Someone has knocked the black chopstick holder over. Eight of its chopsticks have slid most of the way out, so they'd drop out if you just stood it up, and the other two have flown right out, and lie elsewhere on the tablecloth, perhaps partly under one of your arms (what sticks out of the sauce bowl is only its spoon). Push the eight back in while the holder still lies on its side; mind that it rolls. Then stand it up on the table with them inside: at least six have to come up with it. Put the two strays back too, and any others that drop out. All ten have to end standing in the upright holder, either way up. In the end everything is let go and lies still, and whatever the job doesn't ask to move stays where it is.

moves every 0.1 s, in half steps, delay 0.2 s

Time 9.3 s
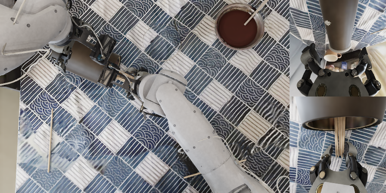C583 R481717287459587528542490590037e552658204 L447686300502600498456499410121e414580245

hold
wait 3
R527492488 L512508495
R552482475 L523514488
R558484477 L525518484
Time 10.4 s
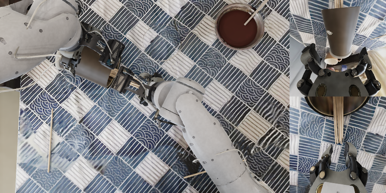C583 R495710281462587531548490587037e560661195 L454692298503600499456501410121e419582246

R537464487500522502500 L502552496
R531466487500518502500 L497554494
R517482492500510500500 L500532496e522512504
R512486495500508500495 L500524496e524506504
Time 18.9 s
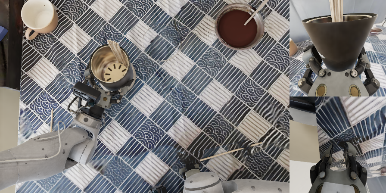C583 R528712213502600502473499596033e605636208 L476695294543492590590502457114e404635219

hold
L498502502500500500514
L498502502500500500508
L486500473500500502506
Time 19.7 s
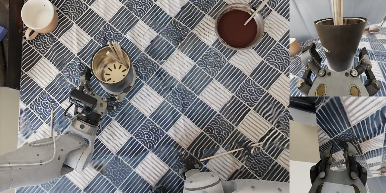C583 R528712213502600502473499596033e605636208 L472693286543491590590503457120e398634215

L470490436e454492458
L475460442486506505480e427452464
L473430448475512510480
L481400470475516512460
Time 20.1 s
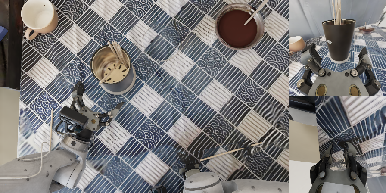C583 R528712213502600502473499596033e605636208 L467687274547499588588502453108e386624210

L489392485473516514467
L496430496487510507480
L496470502500502502495
L498504496e497502490
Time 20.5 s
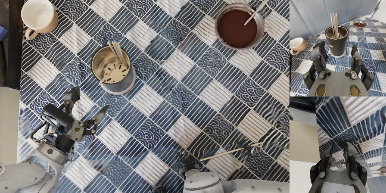C583 R528712213502600502473499596033e605636208 L465671271554514583584502445071e375608206

L498504496e497504490
L498506496
L500506496
hold
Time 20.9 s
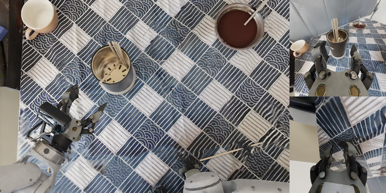C583 R528712213502600502473499596033e605636208 L465671271554515583584502445071e373607205

hold
hold
hold
hold
R520502518
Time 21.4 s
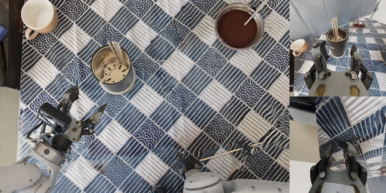C583 R528712213502600502473499596033e606635208 L465671270554515583584502445071e373607205

R535502535
R544502542
R527500528
R522500522e513472513
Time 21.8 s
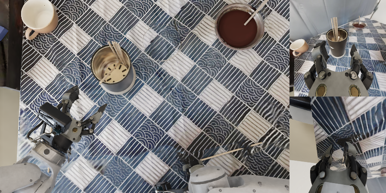C583 R532713217501600501472499596033e608632208 L465671270554515583584502445071e373607205

R522500522e513468515
R526500524
R520500518
R515500513
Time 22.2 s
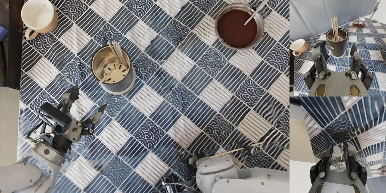C583 R536713221501600502472499596033e611628209 L465672270554515583584502445071e373607205

R515500513
R513500513
R513500513e507480509
R511498513e507478511
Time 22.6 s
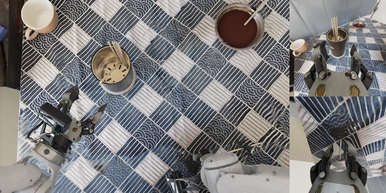C583 R539713223502600502472499596033e612626209 L465672270554515583584502445071e373607205

R511498511
R506500505
hold
hold
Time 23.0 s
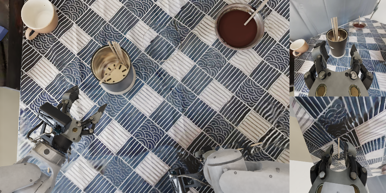C583 R540713225501600502472499596033e613624210 L465672270554515583584502445071e373607205

hold
R502506500498500500491
R502512500498500500491
R502514500500500500495
R498508498
R498510496498500500495
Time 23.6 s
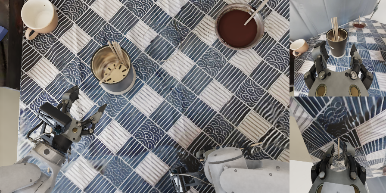C583 R540715225501600502473499596025e613624210 L465672270554515583584502445071e373607205

R498512498498500500495
R500514498
R500512496
R500510496e497496510
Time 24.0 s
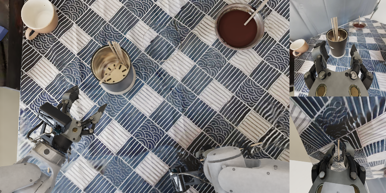C583 R540717225501600501473499596021e612624210 L465672270554515583584502445071e373607205

R498508496e497494510
R500506502
R498508502
R498508502
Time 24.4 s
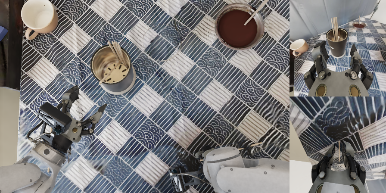C583 R540718225501600500472500596021e612624211 L465672270554515583584502445071e373607205

R500500500
R500500500
hold
hold
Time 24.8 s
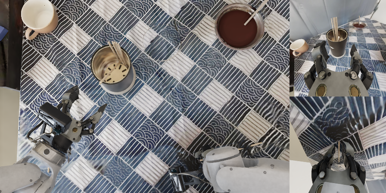C583 R540718225501600501472500596019e612624212 L465672270554515583584502445071e373607205

R500502500500500500491
R500502500500500500491
R498502500500500500488
R498502498500500500490
R500502498500500500492
hold
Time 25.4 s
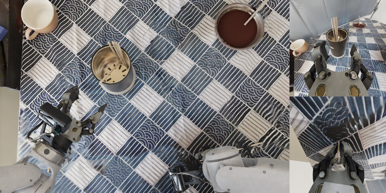C583 R540719225501600501472500596004e611624212 L465672270554515583584502445071e373607205

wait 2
R500482500
R500462500
R498430504
R499410508
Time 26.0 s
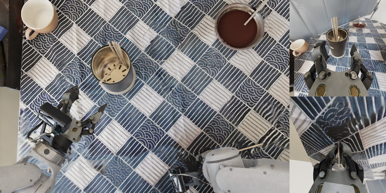C583 R540716224502600500472501596003e612623212 L465672270554515583584502445071e373607205

R497442510
R499480510
R500496504
R500498504
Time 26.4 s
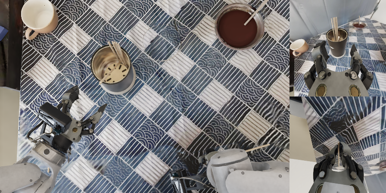C583 R540705224501600500472500596003e614619211 L465672270554515583584502445071e373607205

R500498504
R500498504
hold
hold
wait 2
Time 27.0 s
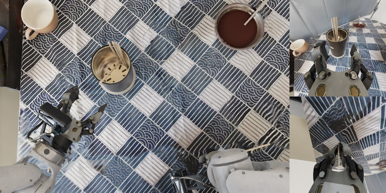C583 R540705225501600501472500596003e615619211 L465672270554515583584502445071e373606204

R481478516503506510498 L488510499490496503494
R465458531504512522498 L478520496480494506494
R469458535506512520498 L478516498480494504500
R473460536506512518498 L478516498480494504494
R463456537506514524498 L476518496478492506494
R469458537506514520498 L478516498482492506500
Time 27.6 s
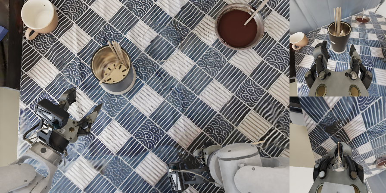C583 R532695232485599504482493598003e617616210 L460677270548531582586497450062e371603202

R471458533506512518498 L478516498482494506494
R463454537506514522498 L474520496478492506495
R469460533506512520498 L478514498482492506500
R471460535506512520498 L480514498482494506493
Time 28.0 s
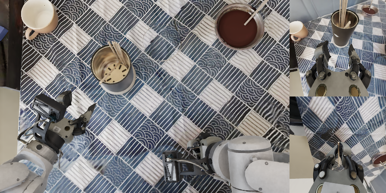C583 R526687238472596509492488599003e618614209 L456681269543544579589495455055e370600201

R465454535504514524498 L476518498478494506494
R469458535506512520498 L478514500482494506500
R471460535506512518498 L480512500482492506494
R463454535504514522498 L476516498478492506494
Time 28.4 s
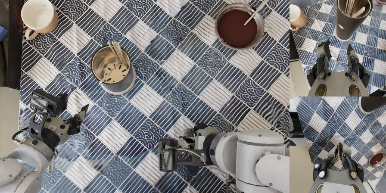C583 R519679245460590516503484599003e619612208 L451686268537557573591493459049e369598199

R469458533504512520498 L480512500484494505500
R469460535506512520498 L478512502484492505495
R465456539506514522498 L476520498478492506495
R469460531504510520498 L478514502482494506500
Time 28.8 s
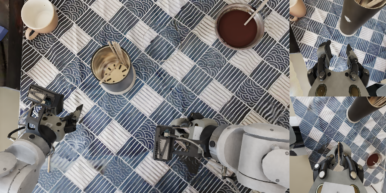C583 R512670252448582523515482597003e619612209 L446690267530569565594491466042e369597199

R469460531504512520498 L478514502482494506495e500502498
R465456535504514524498 L478518500478492506500e502504502
R468462529504510520498 L480518500482492506500
R470462529504512518498 L480518500482494506500
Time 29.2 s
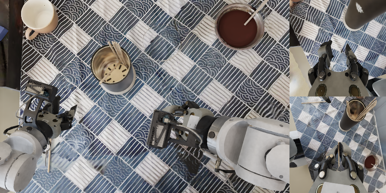C583 R505660260438572531526482595003e618612210 L441695267524580555596491472036e369596200

R465454533504514524498 L476520498478492506500
R470462525504510520498e488522505 L480514502484494505500
R472462525504512520498e488524505 L482516502482494506495
R466452529504516524498 L476520498476492506495
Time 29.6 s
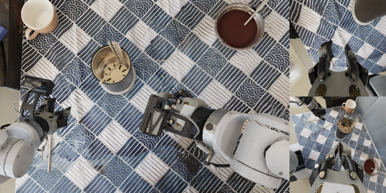C583 R498650267431560540538483591003e616615212 L436700265517589542597492479035e370597203

R474462522504510520498 L480514504484494505500
R474460520504510520498 L480514504484494505500
R472452529502516524498 L476522498476492506500
R475460518502510520498 L480514504484494505500
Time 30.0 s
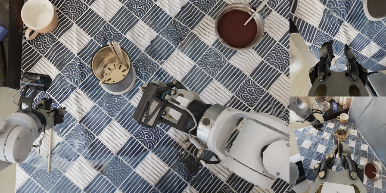C583 R494642272427549548548486587003e614618213 L432704264512594531598493484031e372597206

R477462516504510518498 L482514504484494505500
R479460518504512520498 L482518498480492506500
R479460514504508520498 L482516502482494506500
R486480505501504510498e486520501 L490508503490498503500
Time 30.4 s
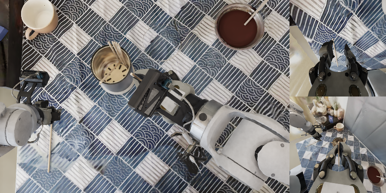C583 R489631277425535557558492581003e611621215 L426709263505599516600496491031e374598211

R490484505501506508498e486520501 L492506503494498503500
R489482509501506510498 L492508497490496503500
R486480505501504510498 L490508499490496503500
R491484507501504508498 L492506501494498503500e504510504
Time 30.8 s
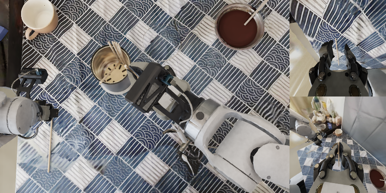C583 R487627278425529560561495579003e609624216 L425710263503599510600497493031e376598213

R492488505501504508498 L494506499494498503500e502510502
R495490506501504506498 L496506498
R494492505501504506498 L496506500496498500500
R495490506501504506498 L496506498494498501500
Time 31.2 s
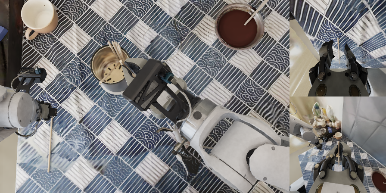C583 R486624279426525562563497577003e607625217 L423712263501600506600499495031e377600214

R494492505 L498506498494498501500
R496496502
hold
hold
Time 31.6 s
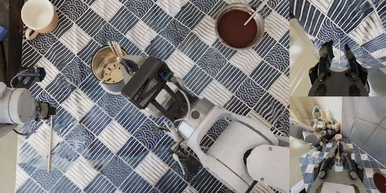C583 R485622280426523563565499576003e606626217 L422713263500600503600500496031e377600215

hold
L502506498500502500495
L502512498500502500495
L500514498
L500514498500500500495
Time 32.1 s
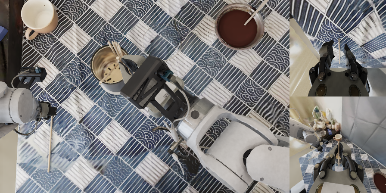C583 R485622280426523563565499576003e606626217 L422714263501600502600499495027e378601216

L500514498500500500495
L500514498
L500512498
L500512498
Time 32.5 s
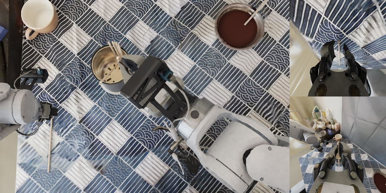C583 R485622280426523563565499576003e606626217 L422716262501600502600499495022e378602216

L500510500
L500510500
L500508500
L500508500
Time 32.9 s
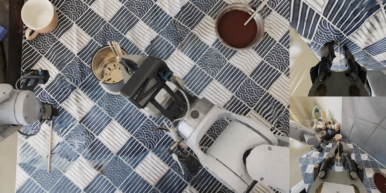C583 R485622280426523563565499576003e606626217 L422718262501600502600499495022e379603217

L498510500
L498510500
L500500500
L500500500
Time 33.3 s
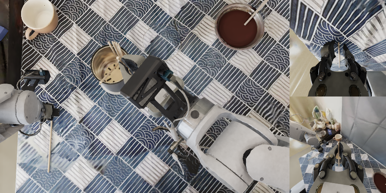C583 R485622280426523563565499576003e606626217 L423719262501600502600499496022e379604217

L498504502
hold
L498502500500500500491
L498504500500500500491
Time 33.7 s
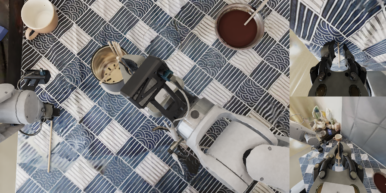C583 R485622280426523563565499576003e606626217 L423719262501600502600499496022e379604217

L498504500500500500487
L500502500500500500489
L500500498500500500492
hold
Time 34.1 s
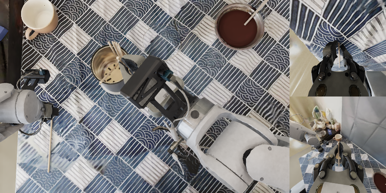C583 R485622280426523563565499576003e606626217 L423719263501600502600499496003e379604217

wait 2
L498480500
L498460500
L499430506
L499412506
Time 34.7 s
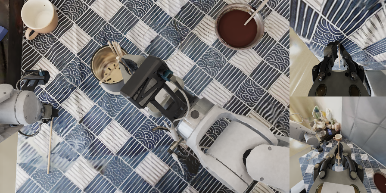C583 R485622280426523563565499576003e606626217 L423716262501600501600499496003e378602216

L501442510
L501478510
L500496502
L498496502
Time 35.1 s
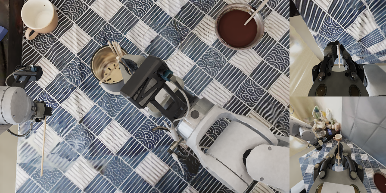C583 R485622280426523563565499576003e604627218 L422705262501600502600499496003e375596212

L498498502
L498498502
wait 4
R473494510506496503498 L509482507508504495498
R446488521511492507498 L519464512517510492498
R432484522513490507498 L521456514521510490498
R435504520513490507498 L525452514521512488498
R437526520513490507498 L525446516523514490498
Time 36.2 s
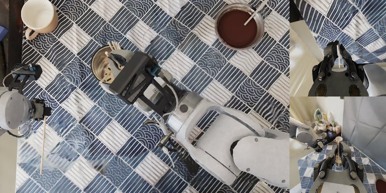C583 R476621284423517561562496579003e600629221 L425699264506599511599495490003e373594209

R457532514506494503498 L519460512517510492498
R484546505 L519462512517508490498
R502560500 L523454516523510490498
R508562499e502528474 L519458512519510492498
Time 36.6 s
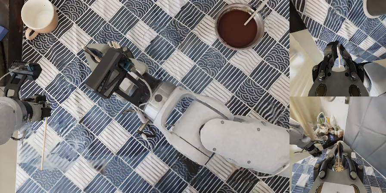C583 R468627286420510559558493581003e594633223 L431689267515595526597490480003e369591201

R508564499e502528472 L521460510517510490498
R510566503 L523452516521510488498
R508560501 L519458512517508490498
R508562499 L521454514521510490498
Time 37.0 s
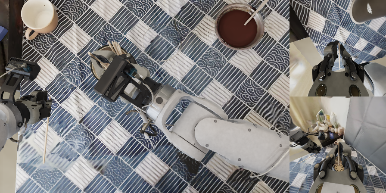C583 R469638287419510559558493581003e594637219 L435681269524590536595487471003e367590196

R508564499 L528442518527514488498
R510574499 L530436517529516487498
R510572499 L530436517529516487498
R508562499 L528436518529514485498
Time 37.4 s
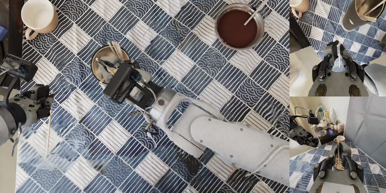C583 R471653287420510559558493581003e593640216 L441668272537578550589485458003e366588188

R506552497e492520481 L526434518529514485498
R504538498e492518483 L526436518527514488498
R504528500 L526434518529514487498
R502512502502500500520 L525434516529514487498
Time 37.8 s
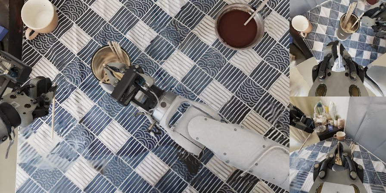C583 R472662286420511558558493581003e593643214 L447656275549565559583486446003e365587182

R500504500502500500520 L523434514527514488498
R505470494500500502520 L523432514529516485498
R511442489500500500508 L521432514529516485498
R537426489500500498511 L515434515527514488498
